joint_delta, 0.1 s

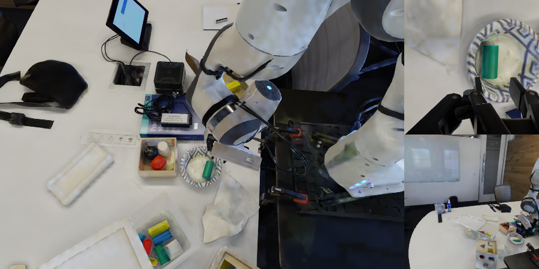R joints -4 29 3 -141 140 172 -42, 373 -28 118, 25 12 -96, 95 -19 23, 37. Camera 407 298 914, 3 -45 -89, -100 -7 0

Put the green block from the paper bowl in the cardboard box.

R501505494506501492498501
